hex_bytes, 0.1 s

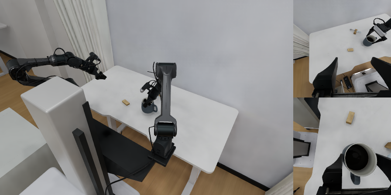R 6 848 975, -41 89 20, 48 2 87, 86. L -296 632 1004, 50 71 49, 64 8 -77, 100. Camera 943, 0 64 77, 100 0 0

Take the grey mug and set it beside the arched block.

84680C7C082A7FF7BA8C882785C8DF7A581A89B000
